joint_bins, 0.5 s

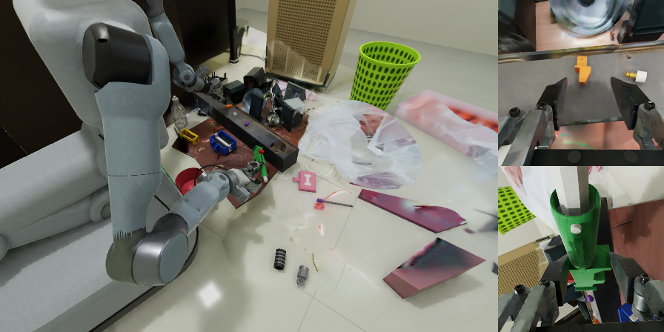R joints -89 58 1 100 130 16 -10, 373 -157 140, 87 22 -44, -48 17 -86, 43. L joints -29 -52 136 -89 -131 -30 -14, 538 343 149, 66 -2 -75, -5 -100 -2, 45. Camera -97 -660 893, 43 53 -74, 77 -63 0

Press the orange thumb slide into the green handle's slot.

128 128 128 128 128 128 128 0 137 133 118 133 135 125 125 112
